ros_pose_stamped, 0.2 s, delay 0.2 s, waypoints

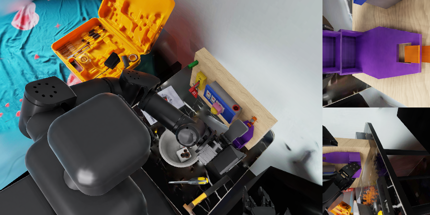R 376 -288 128, 59 68 -44, -75 66 1, 42. L 475 -118 58, 65 -5 -76, -9 -100 0, 61. Camera 33 -205 1086, 30 34 -89, 75 -66 0
right_pose: {position: {x: 0.3759, y: -0.2879, z: 0.1284}, orientation: {x: -0.344, y: 0.774, z: 0.224, w: 0.482}}
right_gripper: {position: 0.0420}
left_pose: {position: {x: 0.4748, y: -0.1175, z: 0.0579}, orientation: {x: 0.937, y: -0.042, z: 0.347, w: 0.013}}
left_gripper: {position: 0.0609}

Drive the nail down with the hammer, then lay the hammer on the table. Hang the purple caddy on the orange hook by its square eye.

right_pose: {position: {x: 0.3827, y: -0.2933, z: 0.1313}, orientation: {x: -0.354, y: 0.765, z: 0.223, w: 0.490}}
right_gripper: {position: 0.0425}
left_pose: {position: {x: 0.4751, y: -0.1173, z: 0.0570}, orientation: {x: 0.938, y: -0.045, z: 0.344, w: 0.011}}
left_gripper: {position: 0.0201}
